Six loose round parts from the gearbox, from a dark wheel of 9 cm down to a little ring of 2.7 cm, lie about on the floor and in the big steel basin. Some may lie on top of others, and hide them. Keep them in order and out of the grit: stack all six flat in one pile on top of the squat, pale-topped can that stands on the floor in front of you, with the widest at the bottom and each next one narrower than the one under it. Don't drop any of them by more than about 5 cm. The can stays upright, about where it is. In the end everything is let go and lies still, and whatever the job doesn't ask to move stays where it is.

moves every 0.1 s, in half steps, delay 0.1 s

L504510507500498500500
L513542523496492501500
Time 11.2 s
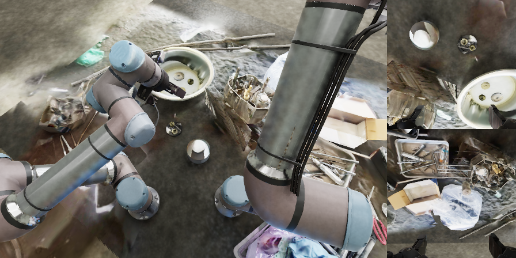C562 R604586365527588539419499558087 L479661379528588537418502557088

L526590549493484504500
L533648575488476505500
L532706595485466508500
L517760603483458508500
L507714580487466506500
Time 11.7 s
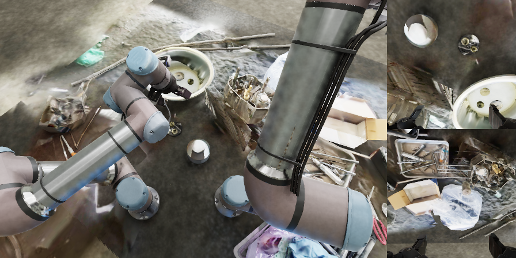C562 R604586365527588539419499558087 L483676387523591536413502550088

L485742573484462506500
L460758560483458508500
L461708543487466506500
L442724531484464506500
L426724513485462508500
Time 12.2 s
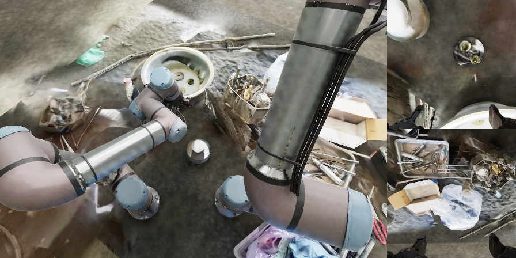C562 R604586365527588539419499558087 L481712399512594532405502531088

L412722501485462508500
L413702490487466506500
L424656485490472504500
L447604486493482504500
L467560490496488501500
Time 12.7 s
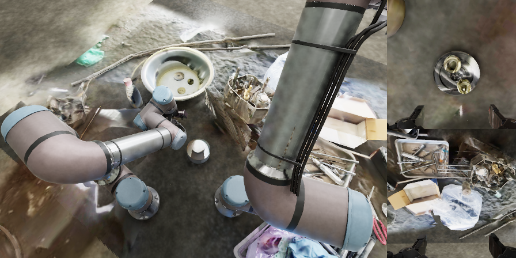C562 R604586365527588539419499558087 L470743399504596527401500514088

L483530493499494501500
L492514497
L496506498
hold
hold
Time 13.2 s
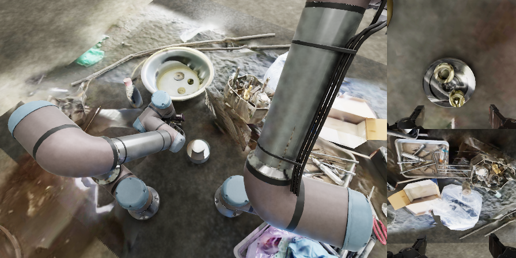C562 R604586365527588539419499558087 L466748398503597526401500510088

hold
hold
L499512501500500500460
L497524503500500500460
L497524503500500500460
L497524503
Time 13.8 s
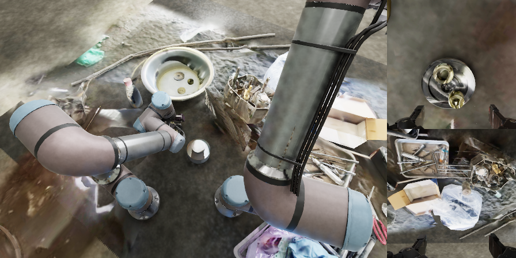C562 R604586365527588539419499558087 L466749398502597526400500510082

L499520501499500499471
L499518501499500499486
L500516500
L500516500
L500516500
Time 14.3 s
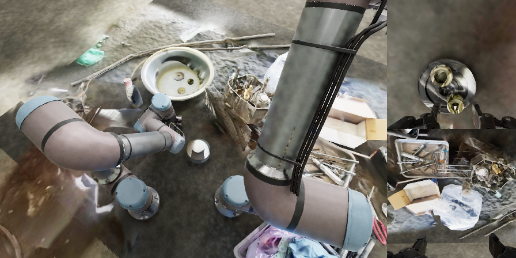C562 R604586365527588539419499558087 L466752399503597526400500510047

L500514500
L501512499
L501508499500500500474
L501504499500500500474
L503502500500500500474
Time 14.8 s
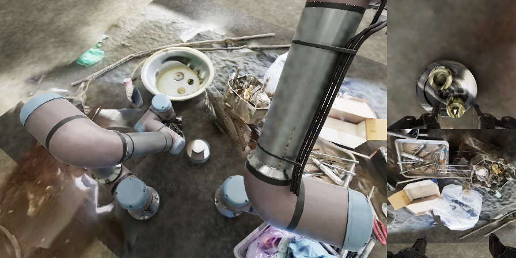C562 R604586365527588539419499558087 L466754399503597526400500510046

hold
L501500501500500500486
L499496499500500500494
L499496499500500500494
L499496499500500500494
L500496500
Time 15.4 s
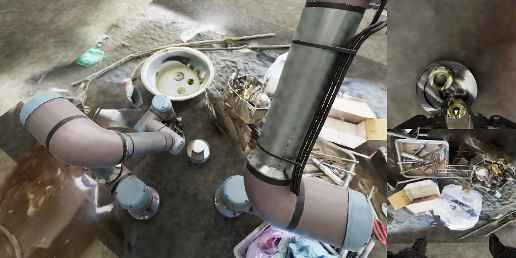C562 R604586365527588539419499558087 L466754398503597526400500510026

hold
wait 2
L500484500
L500470500
L499446496
L495426491
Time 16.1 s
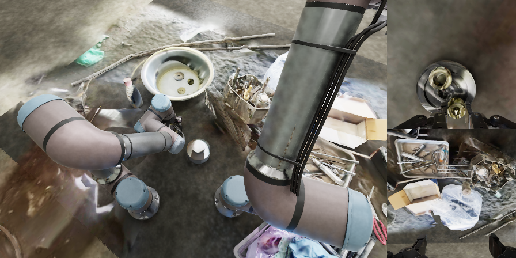C562 R604586365527588539419499558087 L465753398503597525400500510026

L486404478
L475386466
L469390460
L468398459
L476428468
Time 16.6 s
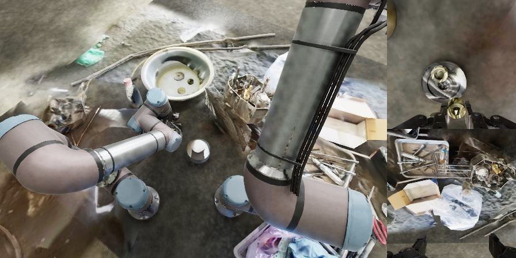C562 R604586365527588539419499558087 L463739395503597525400500510026

L483452478
L492474488
L497486494
L500494497
hold
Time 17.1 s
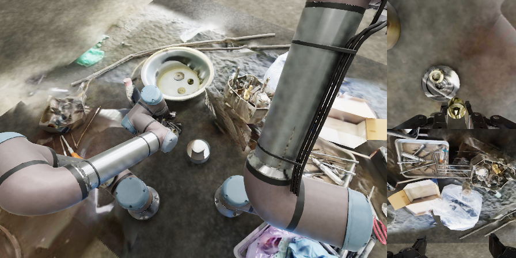C562 R604586365527588539419499558087 L460732391503597525400500510026

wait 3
L497514497
L488552484
L475598466
L459636446
L448646434
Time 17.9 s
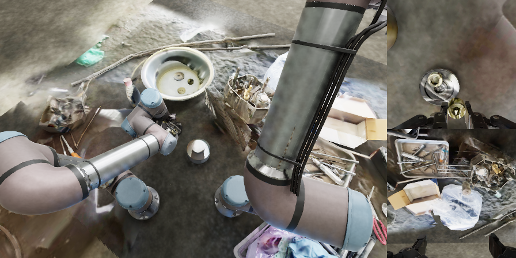C562 R604586365527588539419499558087 L459737390503597526400500510026

L451626437
L461588451
L475554469
L485528481
L492514491
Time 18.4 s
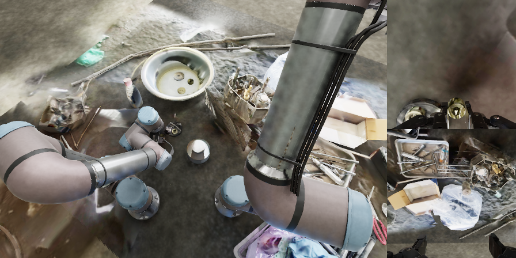C562 R604586365527588539419499558087 L453753382503597526400500510026

L496508496
L497504497
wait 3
L499508499
L500514500
L500518500
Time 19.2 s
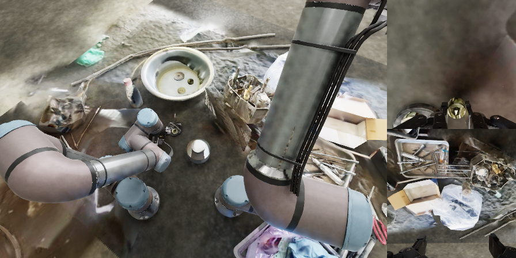C562 R604586365527588539419499558087 L453754381503597526400500510026

L500520500
L500518500
L500518500
L500512500500500500515
L500508500500500500515
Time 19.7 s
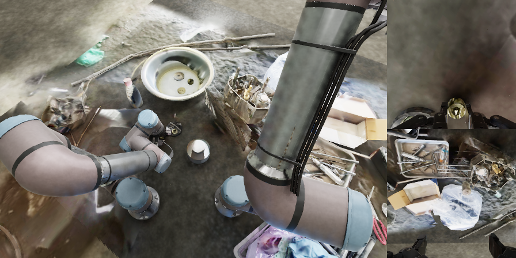C562 R604586365527588539419499558087 L453757381503597526400500510026

L500504500500500500515
L500502500500500500515
L500502500500500500509
hold
hold
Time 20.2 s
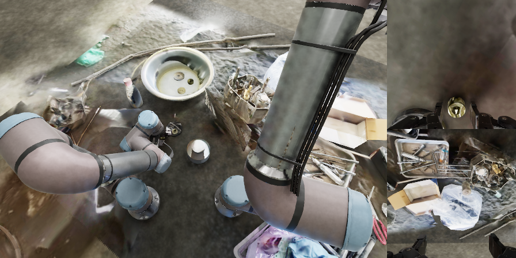C562 R604586365527588539419499558087 L453758381503597526400500510041

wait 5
L500486500500500500512
L500472500500500500512
L504454502496512504512
L511438503491522505512
L528426510485536508500
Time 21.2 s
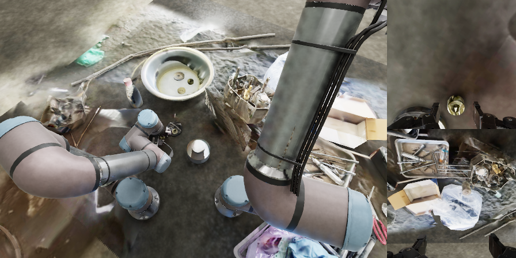C562 R604586365527588539419499558087 L453755381503597525401500511051

L542418513482546510500
L550424517482546510500
L553432517482544510500
L542450513487532506500
L529468509491522505500
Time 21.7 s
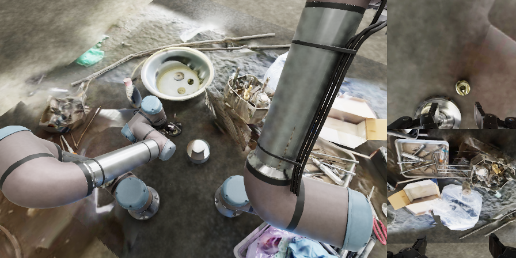C562 R604586365527588539419499558087 L458745383502599517405496531053

L518482505494512503500
L510490502497506500500
L506494500
L503496500
hold
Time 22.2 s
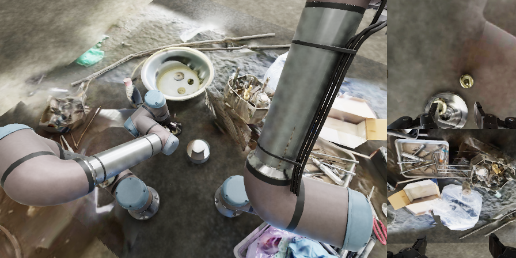C562 R604586365527588539419499558087 L461742384501599513408496538053

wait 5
L507504502497506503500
L519516507493518504500
L536532510484536506500
L550546514480550507500
L556554517477558507500
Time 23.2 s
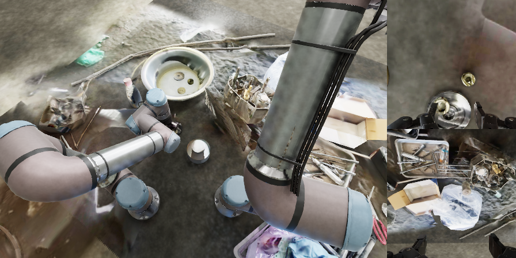C562 R604586365527588539419499558087 L463743384501599510410497544053

L550550514478552506500
L535538509484538503500
L521526505489524502500
L511514503493512501500
L506508500496506501500
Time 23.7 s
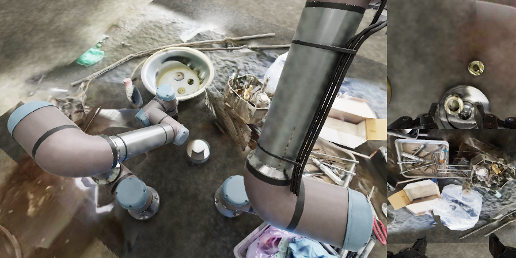C562 R604586365527588539419499558087 L470749386500600501423500564053

L503504500
hold
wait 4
L500512500
L501520499
L501524499
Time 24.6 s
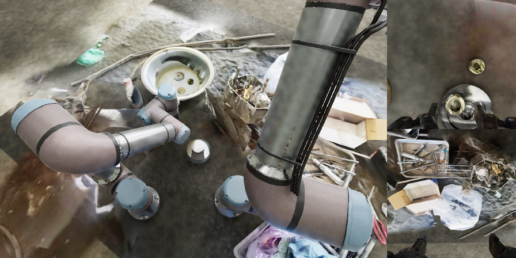C562 R604586365527588539419499558087 L470750386500600499424500566053

L500524497
L499522499
L499518499
L499516499
L499516499
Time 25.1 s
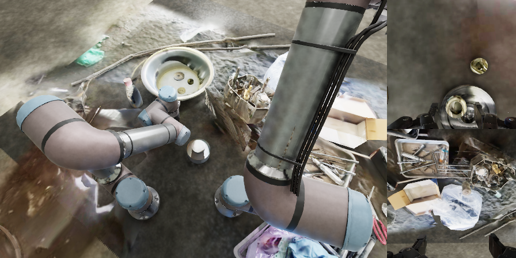C562 R604586365527588539419499558087 L470753386500600499425500566053

L499514499
L499512499
L497510500
L497508500501498499473
L497506500501498499473
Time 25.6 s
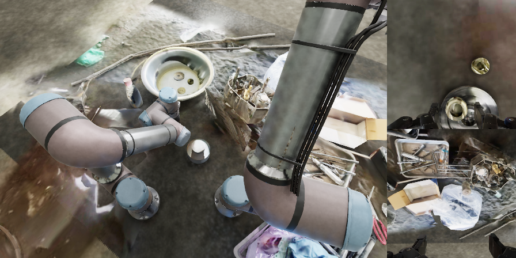C562 R604586365527588539419499558087 L470755386500600499425500566053

L497504500500500500473
hold
L499502499500500500486
L499502499500500500495
L499502499500500500495
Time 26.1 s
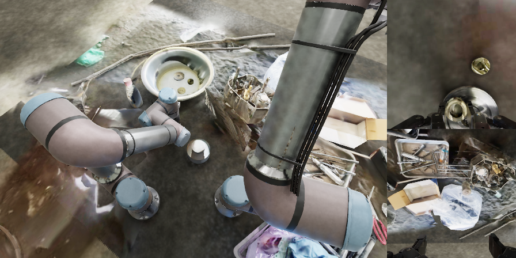C562 R604586365527588539419499558087 L470756386500600500424500566031

L499502499500500500495
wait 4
L499486499
L499472499
L499460499
L501448501
L500458500
L500470500
L499482501
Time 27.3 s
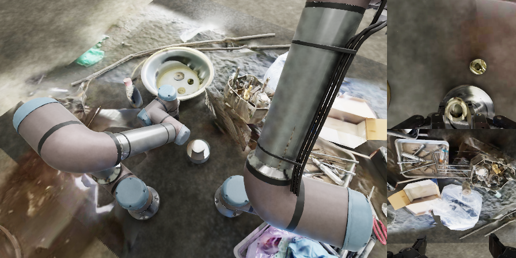C562 R604586365527588539419499558087 L470751386500600499425500566031

L499490501
L499494501
L499496501
L500496500
hold
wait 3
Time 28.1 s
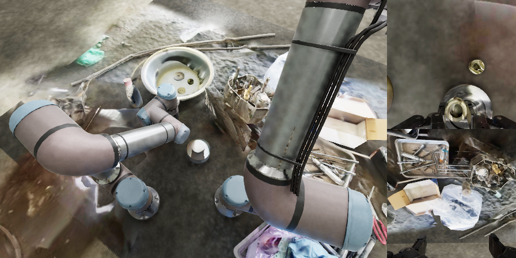C562 R604586365527588539419499558087 L470749386500600500425500566031

hold
L497508476
L484526420
L468546367
L461552355
L465544384
L474532424
L484520458
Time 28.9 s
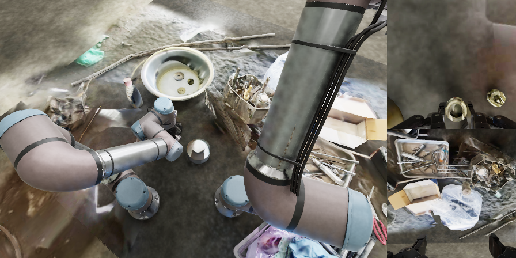C562 R604586365527588539419499558087 L467754371500600500424500566031

L491510478
L496506490
L497504494
L499502496
hold
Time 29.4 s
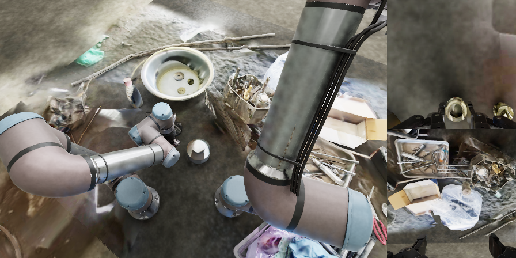C562 R604586365527588539419499558087 L465755367500600500424500566031

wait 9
L500508503
L500514503
L500518503
L500518500
L500518500
L500516500
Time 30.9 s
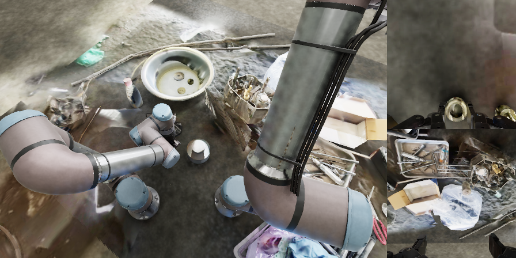C562 R604586365527588539419499558087 L465757366500600500425500566031

L500512500500500500516
L500508500500500500516
L500504500500500500516
L501502501500500500516
L501500501500500500508
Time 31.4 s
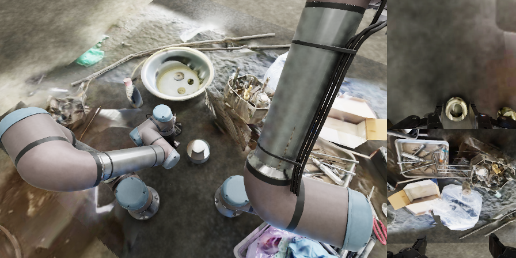C562 R604586365527588539419499558087 L465759366500600499425500566043

hold
hold
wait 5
L500484500500500500540
L500472500500500500540
L501454504500508500540
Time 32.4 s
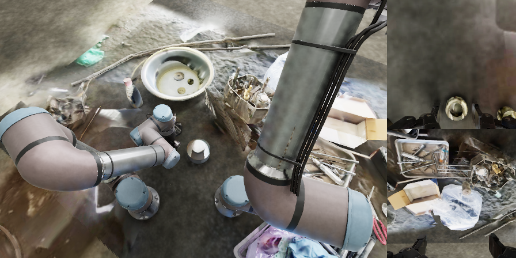C562 R604586365527588539419499558087 L465759367500600499425500566047

L502440509500518500540
L510428526500530500529
L515420540500538500514
L517426549500540500500
L519434553500538500500
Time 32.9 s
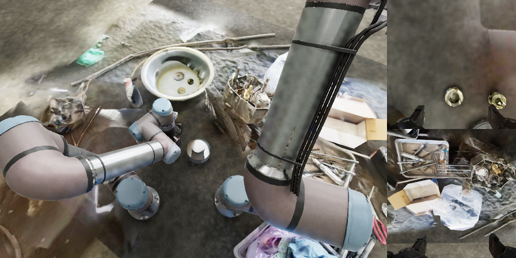C562 R604586365527588539419499558087 L466750369500600499432500573087

L513454542500528500500
L509472527500518500500
L503486516500510500500
L501494507
L500498503
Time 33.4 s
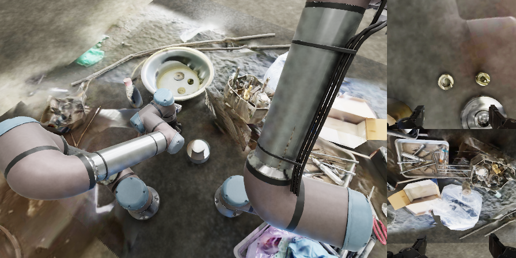C562 R604586365527588539419499558087 L469743375500600499442501582088

hold
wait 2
L501502504500504500500
L506508516500512500500
L514516530500526500500
L523528549501540499500
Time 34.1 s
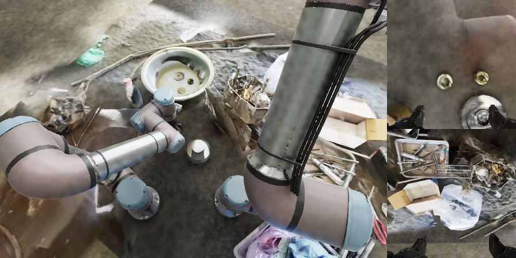C562 R604586365527588539419499558087 L469743375500600499445501583088

L528538564501554499500
L532548577501564499500
L530556581501568501500
L529558579501566501500
L523556571501560501500
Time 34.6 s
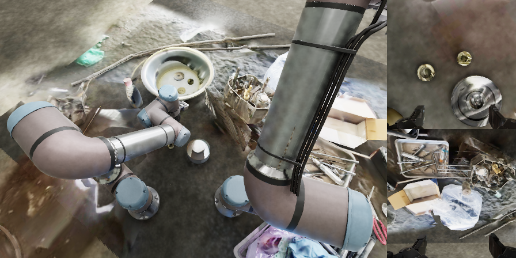C562 R604586365527588539419499558087 L473749385500600499469500595088

L517546555500546500500
L511532536500530500500
L506518522500518500500
L504510513500510500500
L503504506
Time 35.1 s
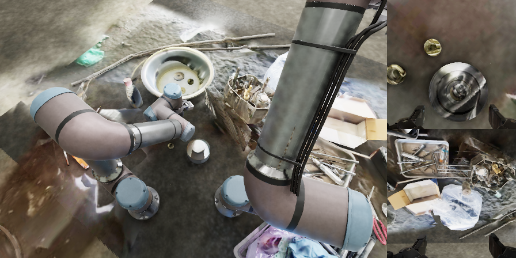C562 R604586365527588539419499558087 L475755392499600500491500600088

L501502504
hold
hold
hold
L510508502
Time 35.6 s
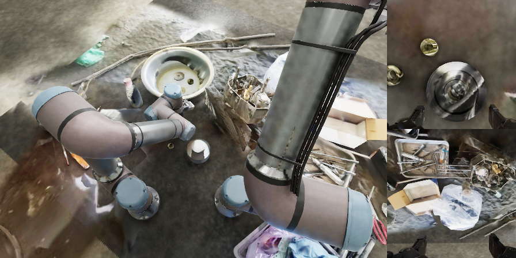C562 R604586365527588539419499558087 L475755393499600500493500600088

L518514502
L524518503
L521520502
L515522502
L508520500
L504520499
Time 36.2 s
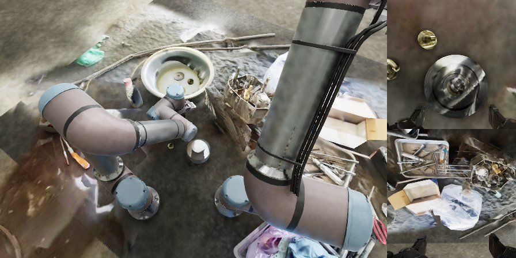C562 R604586365527588539419499558087 L478758393499600500493500600088

L499518499
L494518497
L490516498
L486514496
L483512496
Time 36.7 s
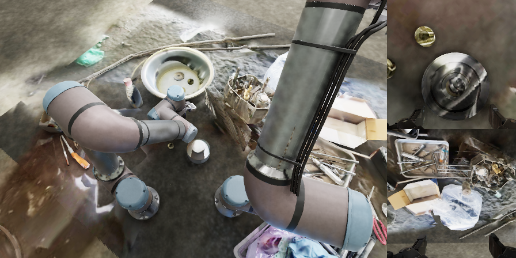C562 R604586365527588539419499558087 L478760393500600500493500600088

L483510496
L486508496500500500491
L490506498500500500491
L493504498500500500491
L496502498
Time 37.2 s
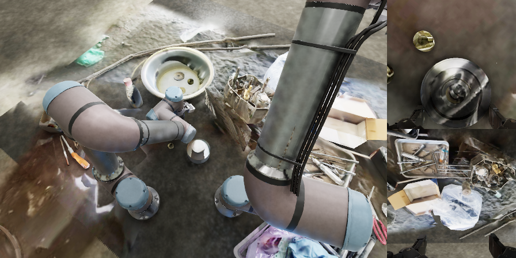C562 R604586365527588539419499558087 L476761393500600500493500600086

L496498496500500500495
L496496496500498500495
L497496497500498500495
L497498497
hold
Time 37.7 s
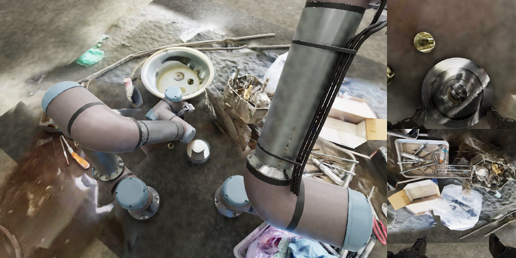C562 R604586365527588539419499558087 L476761393500600500493500600084

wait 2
L499486499
L499472499
L505448493
L511426488
L524404476
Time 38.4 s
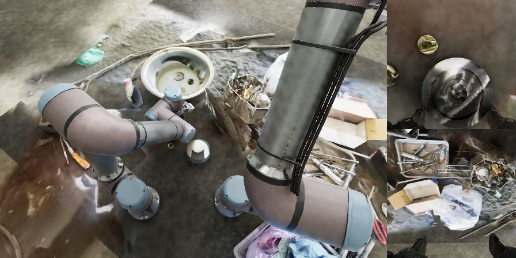C562 R604586365527588539419499558087 L475758392500600500492500600084

L534388463
L543378455500502500490
L549372447
L554370443
L555370439
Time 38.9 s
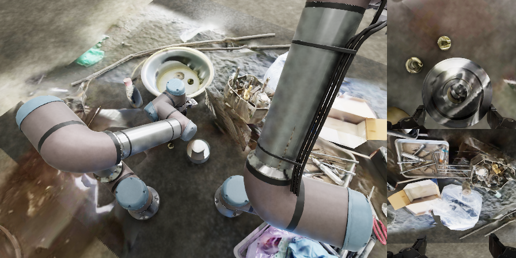C562 R604586365527588539419499558087 L480742387499600500492500600084

L552384445
L548396449
L534426463
L524452476
L513472485
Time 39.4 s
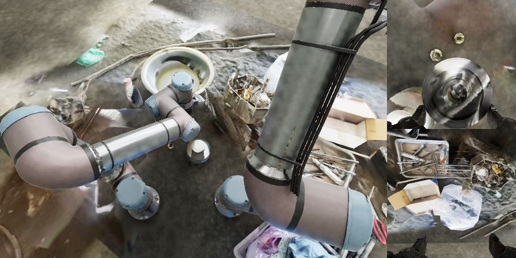C562 R604586365527588539419499558087 L487726379499600500493500600084

L507486493
L504492496
L504496499
L503496500
L503498500
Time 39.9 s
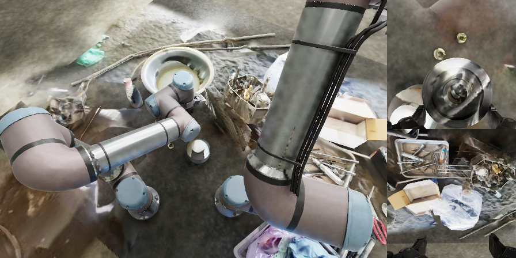C562 R604586365527588539419499558087 L488724378499600500493500600084

L518504490
L553524460500502500490
L592546420
L624568380500504500490
L629576359
L611568370
L577550403
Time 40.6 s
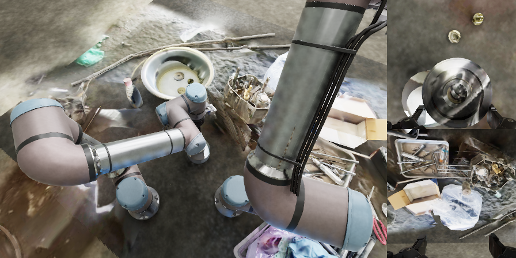C562 R604586365527588539419499558087 L502730366499600500494500600084

L546532437
L523518466
L511510482
L506504492
L502502496
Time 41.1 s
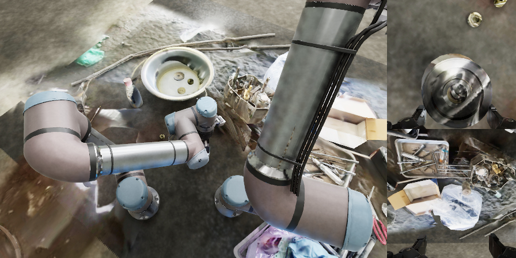C562 R604586365527588539419499558087 L509735357499600500494500600084

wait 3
L500506500
L501514499
L501518499
L501520499
L500518500
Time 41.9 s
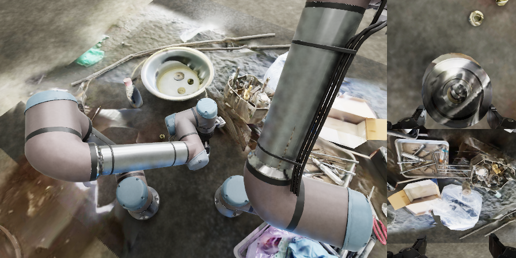C562 R604586365527588539419499558087 L509737356499600500495500600084

L500516500
L500512500500500500514
L500508500
L500504500
hold
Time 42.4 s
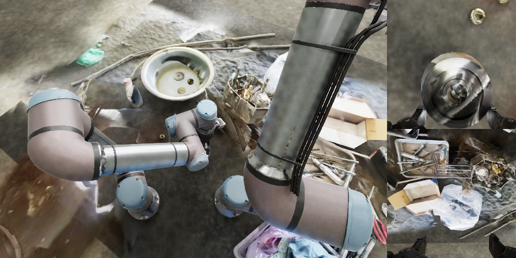C562 R604586365527588539419499558087 L509739356500600500495500600084

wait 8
L506496500
L510490502
L510476502
L510462502
L502440517501494499500
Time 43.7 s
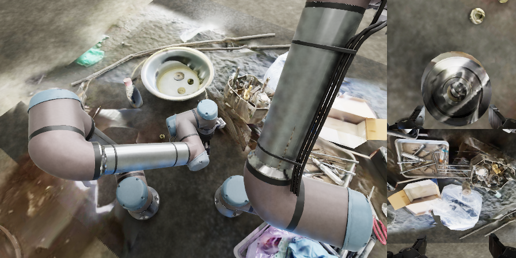C562 R604586365527588539419499558087 L510738356499600500495500600087

L495422534501486499500
L487404563501474499500
L477392588503466497500
L472386609503460497500
L467384622503458497500
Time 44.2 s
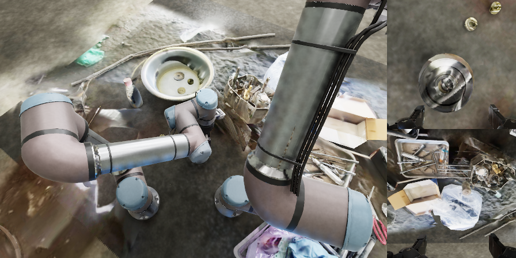C562 R604586365527588539419499558087 L509727362500600500486500599087

L464384630503456497500
L463388636503456497500
L460388638503456497500
L460390641503454497500
L460390641503454497500
